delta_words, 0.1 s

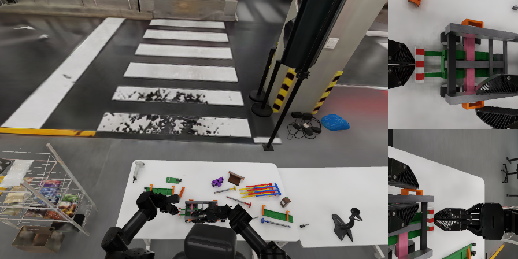R 39 1318 467, -87 49 0, 0 1 100, 22. L -77 1366 523, 50 87 1, 1 0 -100, 0. Camera 1398, 2 72 69, 100 -3 0

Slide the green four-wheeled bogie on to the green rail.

R right 0 tipaway 0 close 22 L right 11 up 1 tipaway 0
